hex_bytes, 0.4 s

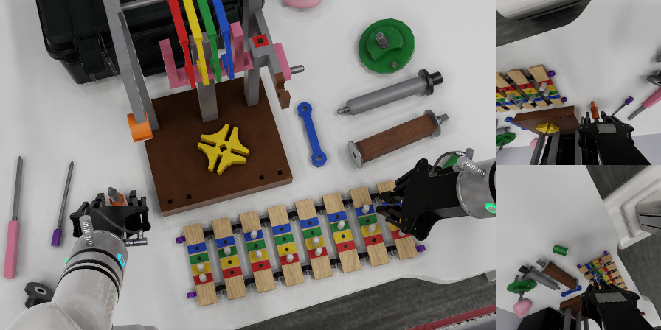R 169 764 224, -47 87 15, -29 0 -96, 13. L -162 793 234, -6 77 64, -100 0 -9, 36. Camera 822, 0 94 34, 100 0 0

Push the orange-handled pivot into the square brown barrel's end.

800800800800800800CE581280783D800800800703
